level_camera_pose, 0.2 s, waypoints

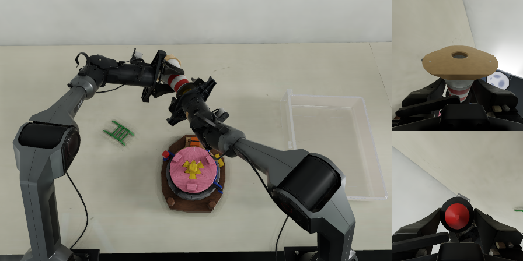R -30 705 446, -26 54 80, -71 45 -54, 69. L -60 710 488, 86 48 19, 39 -84 38, 55. Camera 834, 0 91 42, 100 0 0
R493676361474554580429545446069 L485677372586548519539416538055

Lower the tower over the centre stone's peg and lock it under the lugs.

R493676362474554580429545447054 L485678372585548521538416538042
